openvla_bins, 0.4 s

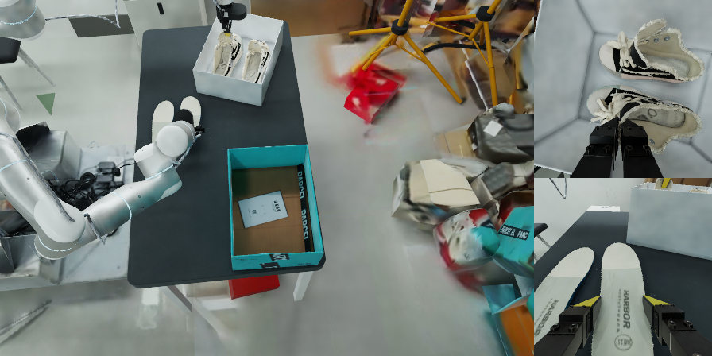R -307 -193 1615, -4 -22 97, 100 -5 3, 56. L -168 -613 1720, 0 42 91, -6 91 -41, 4. Camera 1392, 0 -46 -89

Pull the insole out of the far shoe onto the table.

128 130 131 128 128 128 49 128 130 131 128 128 128 0
